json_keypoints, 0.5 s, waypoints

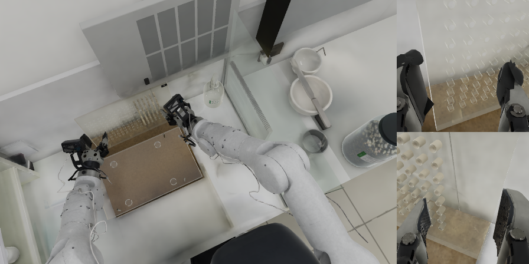R 697 -36 144, 89 37 -28, 39 -92 0, 61. L 691 252 139, 90 -36 -22, -33 -93 19, 61. Camera 212 55 1183, 31 -14 -94, -41 -91 0
{"right": {"points": [590.8, -81.1, 177.4, 681.4, 0.9, 144.2, 712.8, -73.9, 144.1]}, "left": {"points": [582.3, 295.7, 165.6, 677.5, 214.3, 146.8, 704.1, 289.5, 131.6]}}

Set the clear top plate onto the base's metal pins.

{"right": {"points": [557.4, -72.1, 165.7, 651.0, 10.2, 145.0, 681.8, -62.2, 146.3]}, "left": {"points": [558.2, 291.4, 167.8, 653.2, 208.6, 159.9, 682.7, 281.0, 149.6]}}
